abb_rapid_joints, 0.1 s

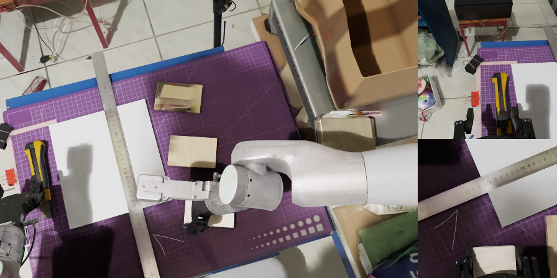R joints 68 37 -95 -113 75 55 -10, 322 -2 26, 13 38 -91, 95 -30 1, 65. L joints 13 16 -12 -130 -27 68 9, 424 308 89, 77 3 -64, 4 -100 -1, 58. Camera 164 -1 961, 29 -7 -95, -24 -97 0
T_ROB_R: MoveAbsJ [67.8,37.4,-94.7,-112.9,74.8,55.1,-9.7], vmax, fine, tool0;
T_ROB_R: g_MoveTo 65.1;
T_ROB_L: MoveAbsJ [13.3,16.3,-12.4,-129.5,-27.5,67.9,8.7], vmax, fine, tool0;
T_ROB_L: g_MoveTo 58.3;

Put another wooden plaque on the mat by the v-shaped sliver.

T_ROB_R: MoveAbsJ [67.3,37.1,-94.6,-112.7,74.7,55.1,-9.9], vmax, fine, tool0;
T_ROB_R: g_MoveTo 53.1;
T_ROB_L: g_MoveTo 59.2;
